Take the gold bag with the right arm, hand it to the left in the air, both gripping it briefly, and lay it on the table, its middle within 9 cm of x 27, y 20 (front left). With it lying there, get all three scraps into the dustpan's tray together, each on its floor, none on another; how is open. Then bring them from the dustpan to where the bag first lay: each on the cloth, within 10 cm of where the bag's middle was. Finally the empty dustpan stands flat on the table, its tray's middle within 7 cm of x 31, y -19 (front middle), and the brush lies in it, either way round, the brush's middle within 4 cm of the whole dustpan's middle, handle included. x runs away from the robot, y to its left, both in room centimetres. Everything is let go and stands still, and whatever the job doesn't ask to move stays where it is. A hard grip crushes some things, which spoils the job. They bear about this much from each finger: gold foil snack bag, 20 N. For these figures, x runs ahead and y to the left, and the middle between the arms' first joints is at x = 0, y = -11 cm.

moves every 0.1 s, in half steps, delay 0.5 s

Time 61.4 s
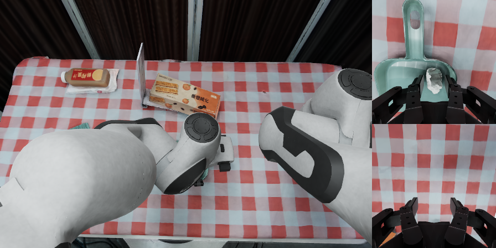C567 R571681310500600500501500400054e547548218 L509710303500600500508500400036e453563246

L403506483498520499500
L431506490499516497500
L429504493500516496500
L427502495500518494500
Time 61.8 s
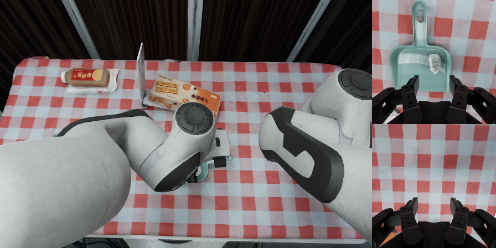C567 R571681310500600500501500400054e547548218 L503697302499600501506501400051e445556239

L415500492502518494500
L433498495502514494500
L430498492500514494500
L428496493500516494500
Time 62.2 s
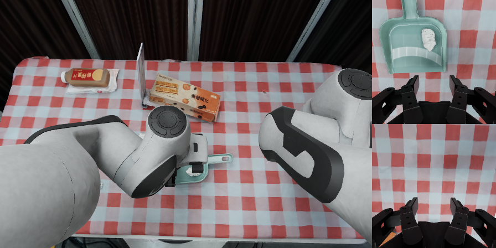C567 R571681310500600500501500400054e547548218 L490698300498600499499499400051e440553235

L417498493500518494500
L435498496502514494500
L431498494502514494500
L428498493502514494500
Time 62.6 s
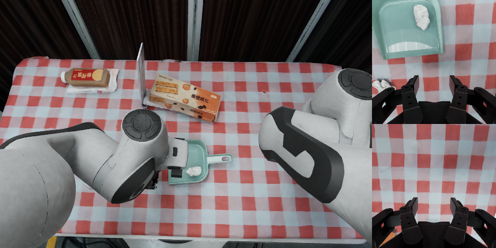C567 R571681310500600500501500400054e547548218 L478698298498600499492499400051e436552233

L417498493502518494500
L434498497502514494500
L431496496502514494500
L426496496502514494500
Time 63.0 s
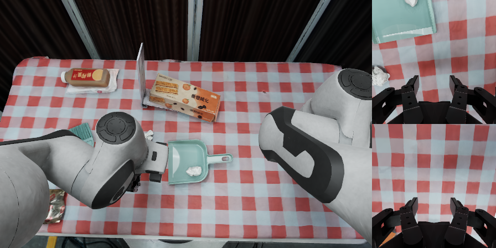C567 R571681310500600500501500400054e547548218 L467699297498600499485499401051e432550230

L420496496502516494500
L432496499504514495500
L438496499504512495500
L449496499504512495500
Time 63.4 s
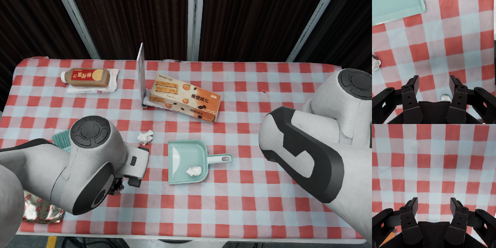C567 R571681310500600500501500400054e547548218 L456699295498600499479498402051e428549228

L454496501503512497500
L458496503503512497500
L464496505505510498500
L467496506505510498500
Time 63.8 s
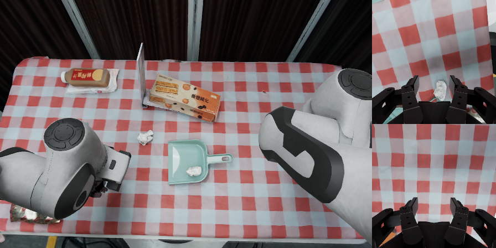C567 R571681310500600500501500400054e547548218 L446700294498600498474498403051e425549226

L471496508505508498500
L472496506505508498500
L474496507505508498500
L472494506505510498500
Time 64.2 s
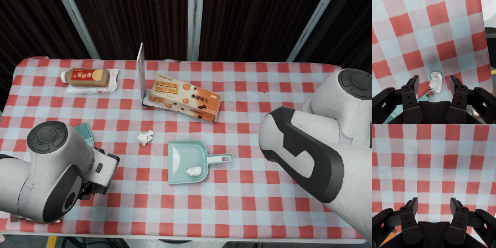C567 R571681310500600500501500400054e547548218 L439700292499600498470498405051e423548224

L477494508503508497500
L484494509503506499500
L487494510503506499500
L492494510503506499500
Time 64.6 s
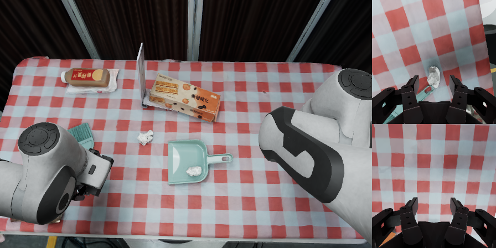C567 R571681310500600500501500400054e547548218 L436700292499600498469498405051e422548223

L492494510503506499500
L492494510503506499500
L493494508
L495496507
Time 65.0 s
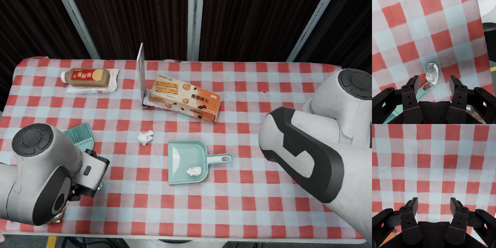C567 R571681310500600500501500400054e547548218 L433700292500600498467498405051e421548223

L498498506
hold
hold
hold
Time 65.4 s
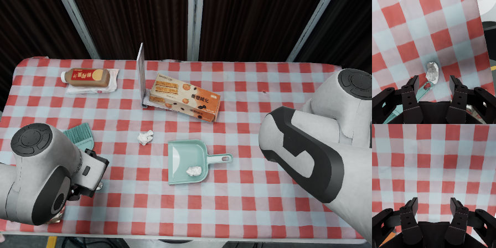C567 R571681310500600500501500400054e547548218 L433700292500600499466499406051e421548223

hold
L502524501
L501548503
L500566500
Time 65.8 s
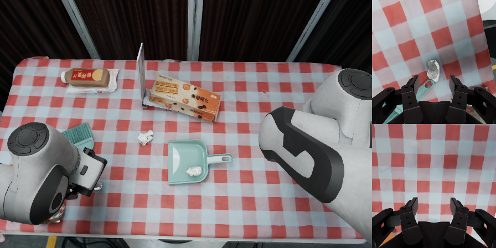C567 R571681310500600500501500400054e547548218 L432699293500600500465500407051e421548222

L501580498
L503580497
L507574499
L512558503
L512544507
L512530509
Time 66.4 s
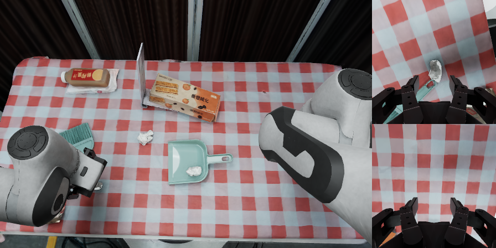C567 R571681310500600500501500400054e547548218 L432702293501600502464502407051e422549226

L509522510
L507516509
L508516507
L506516507
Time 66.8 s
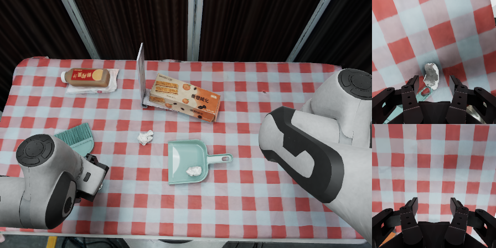C567 R571681310500600500501500400054e547548218 L431710292500600501464501407051e426551235

L507516505
L505516504
L503514503
L500510504500498500460
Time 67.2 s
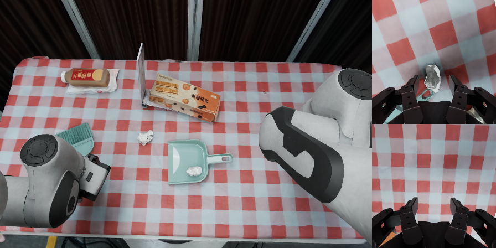C567 R571681310500600500501500400054e547548218 L432711292500600501464501407051e427552238

L499504502500498500460
L499498502500498500460
L500494500501500498466
L501494498503500499473
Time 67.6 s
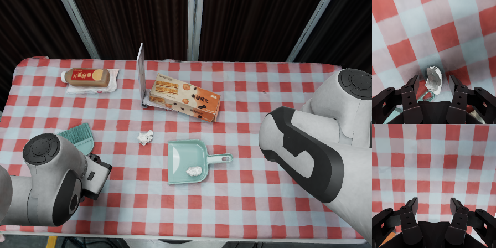C567 R571681310500600500501500400054e547548218 L432712293500600500465500407051e427553239

L499494497500500500473
L499494497500500500473
L500494496
L500494496
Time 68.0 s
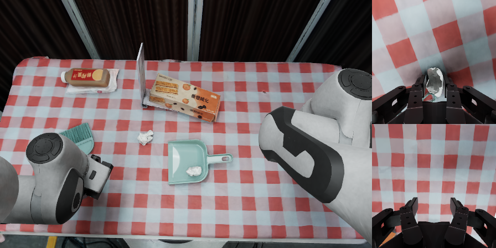C567 R571681310500600500501500400054e547548218 L433714293500600500465500406027e428554242

L500494496
L500494496
L501452496
L503408497
L527388502500502500490
L553380508503504497490
L577412511505510498490
L591448515503514499490
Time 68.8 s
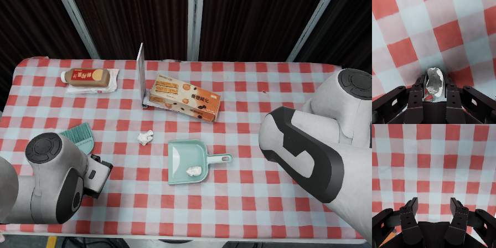C567 R571681310500600500501500400054e547548218 L432714294500600500465500406027e427553240

L593480516501516503490
L597502521499516504490
L598510529497516503490
L601514534497516503490
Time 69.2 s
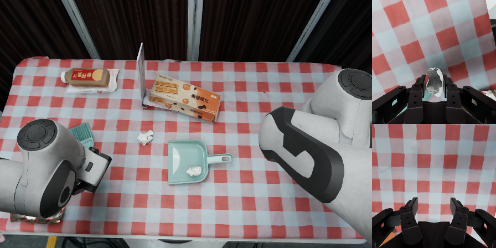C567 R571681310500600500501500400054e547548218 L435700296500600499462500407027e423549228

L575518528495508502490
L577520529495508502490
L583522529495508502490
L595520531495510502490
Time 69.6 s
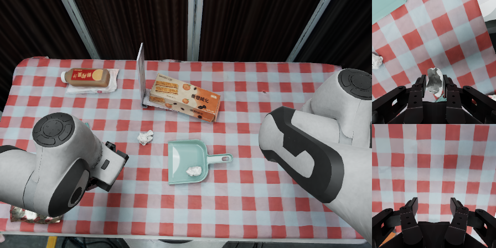C567 R571681310500600500501500400054e547548218 L448694297502600502453503412027e423548221

L607518534495512502490
L613518534495514502490
L613520534496514500490
L584522527496508500490
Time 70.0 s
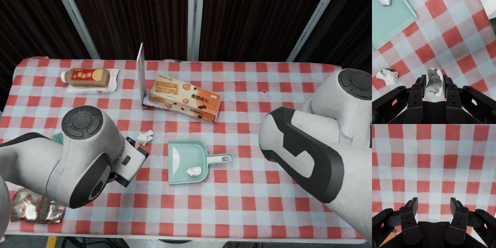C567 R571681310500600500501500400054e547548218 L459694301501600502446503416027e427549225

L582524526496508500490
L584522527495508502490
L596520530495512502490
L608518532495514502490
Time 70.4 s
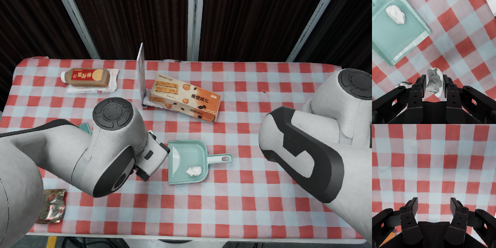C567 R571681310500600500501500400054e547548218 L470693304501600502439502420027e431550229

L613520534495516502490
L611524536495516502490
L604544535497516503490
L593558533497516503490
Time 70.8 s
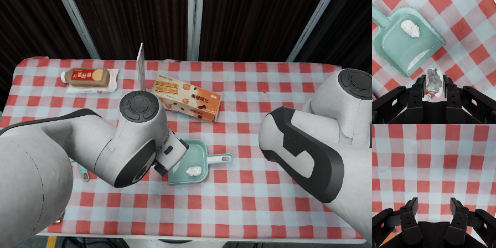C567 R571681310500600500501500400054e547548218 L483693308501600502433502426027e437553235

L571562526497514503490
L546570519497510503490
L528570516499506504490
L518564514
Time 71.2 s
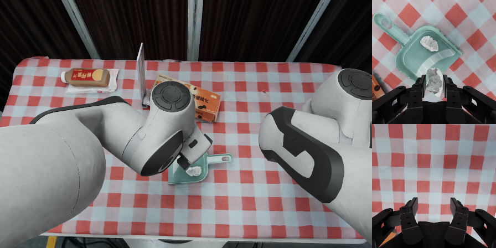C567 R571681310500600500501500400054e547548218 L496693311501600501428502430027e441555239

L517558511
L515550510
L515544510
L515540510
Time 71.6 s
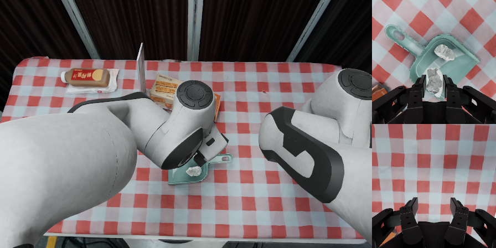C567 R571681310500600500501500400054e547548218 L506699314501600500424501435027e448561246

L515540510
L515540510
L513540510
L513534510
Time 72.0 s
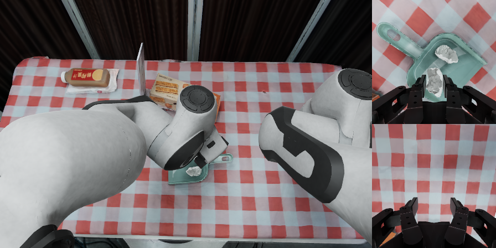C567 R571681310500600500501500400054e547548218 L507705315500600499424500436027e451564249

L513530510
L513524510
L513522510
L513520510
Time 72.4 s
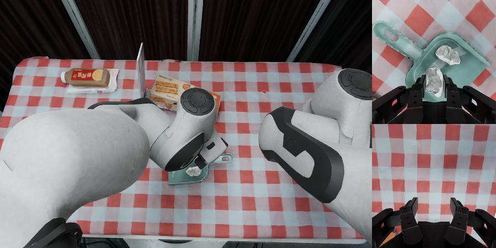C567 R571681310500600500501500400054e547548218 L507707315500600499423500436027e452565251

L512520509
L510520506
L509516506
L506510502
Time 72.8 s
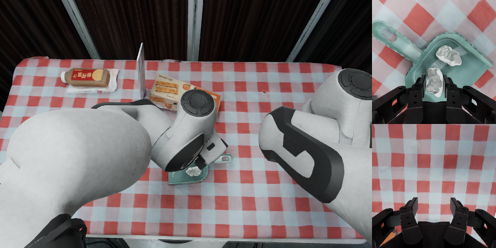C567 R571681310500600500501500400054e547548218 L507709315500600499423500436027e452566252

hold
L499496502
L497494501
L496494499
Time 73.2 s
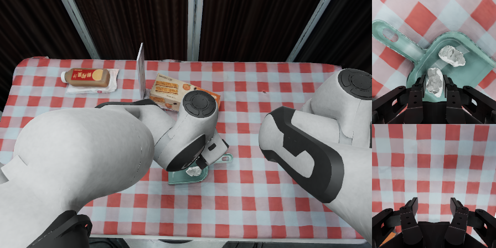C567 R571681310500600500501500400054e547548218 L508711316500600500423500437027e453567253

L497494497
L497494497
L497494497
L497494497
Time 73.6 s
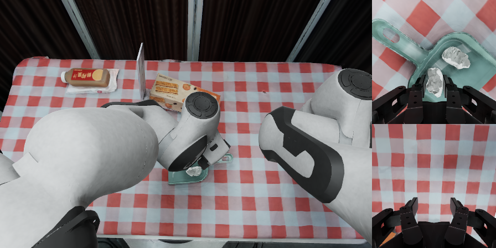C567 R571681310500600500501500400054e547548218 L509712316500600500423500436027e454569254

L497494497
L497494497
L497496497
L496496494
L496498494
L496500494
L496500494
L498500495
hold
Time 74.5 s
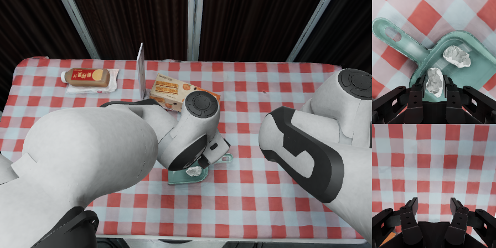C567 R571681310500600500501500400054e547548218 L509712317500600500423500436027e454569254

hold
hold
hold
L500500500498500499514
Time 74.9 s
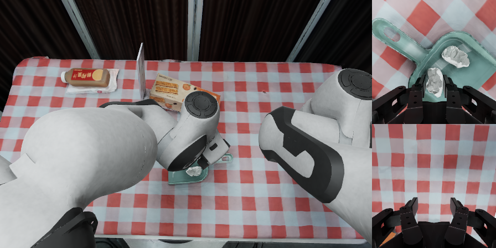C567 R571681310500600500501500400054e547548218 L509711316500600500423500436027e454568253

L500500500498500499510
L500500500498500499510
hold
hold
hold
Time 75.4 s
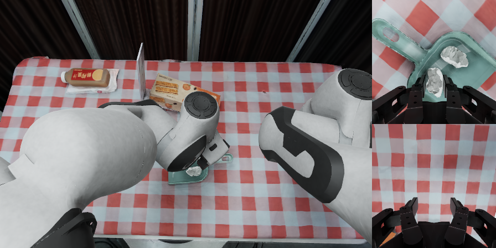C567 R571681310500600500501500400054e547548218 L509711316500600500423500436027e454568253

hold
hold
hold
hold
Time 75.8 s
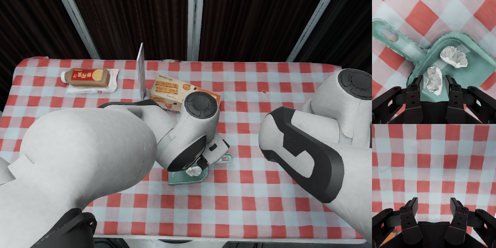C567 R571681310500600500501500400054e547548218 L509711316500600500423500436037e454568253

hold
L501458503
L499416504
L473408513501508498536
L448414522501516498536
L446446517501516498534
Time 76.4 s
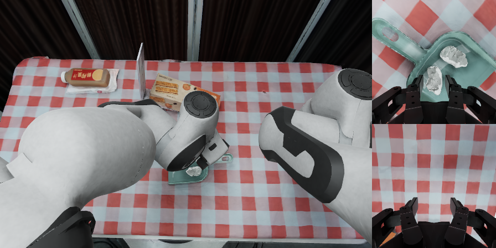C567 R571681310500600500501500400054e547548218 L508711316500600500423500436037e453568253

L428480514499518497522
L422506512499520497510
L415518513498522499500
L410518520499522497500
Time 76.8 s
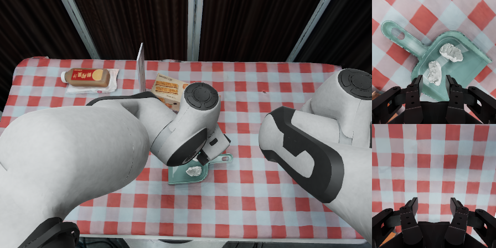C567 R571681310500600500501500400054e547548218 L508702317499600500422499437045e450564250

L412516525501524496500
L417510525501524496500
L441506518502518494500
L452504513504514495500
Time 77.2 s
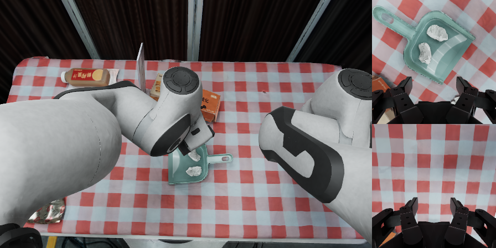C567 R571681310500600500501500400054e547548218 L497697321499600500417499445073e444560248

L464504509504514495500
L467504506503512497500
L469504507503512497500
L474504507503510497500
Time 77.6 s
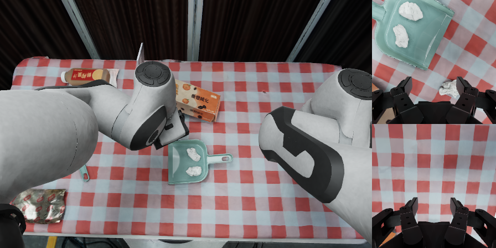C567 R571681310500600500501500400054e547548218 L482699326498600498411498455073e440560250

L478504506503508497500
L481502505503506497500
L483502506503506497500
L483502506503506497500
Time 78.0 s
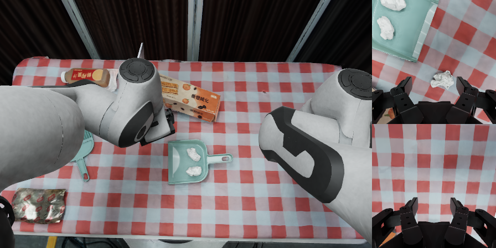C567 R571681310500600500501500400054e547548218 L476700328499600498408498460073e438560250

L483504506503506497500
L488504504503506497500
L493504501503504497500
hold
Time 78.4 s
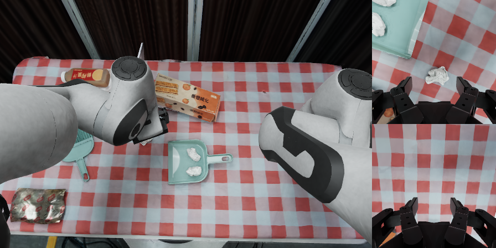C567 R571681310500600500501500400054e547548218 L472700329499600498407498463073e436560251

hold
hold
hold
hold
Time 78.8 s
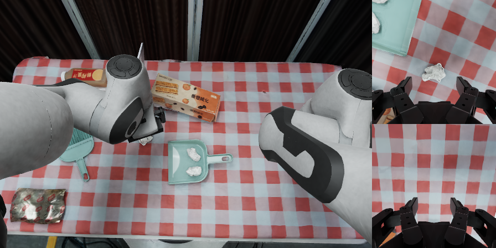C567 R571681310500600500501500400054e547548218 L470700330499600498406498466073e435560251

hold
hold
hold
hold
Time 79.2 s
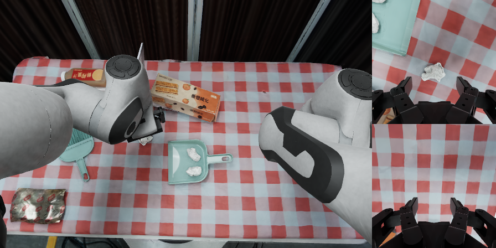C567 R571681310500600500501500400054e547548218 L470700330499600498406499466073e435560251

hold
hold
hold
hold
